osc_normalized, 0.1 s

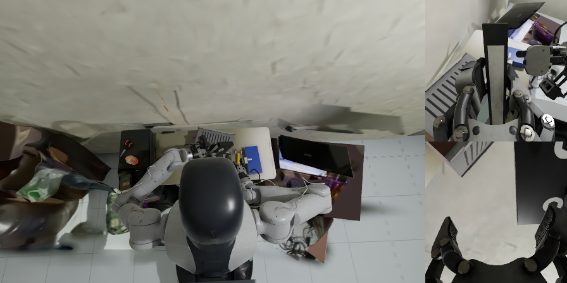R 332 -140 147, 93 29 -25, -5 74 67, 120. L 367 -39 216, 26 -92 -30, -94 -31 12, 27. Camera 70 -22 1280, 31 0 -95, -5 -100 -2

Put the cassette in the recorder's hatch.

[0.018, -0.106, 0.005, 0.031, 0.010, -0.015, -1.00, -0.029, 0.020, 0.006, 0.054, -0.062, 0.003, 1.00]
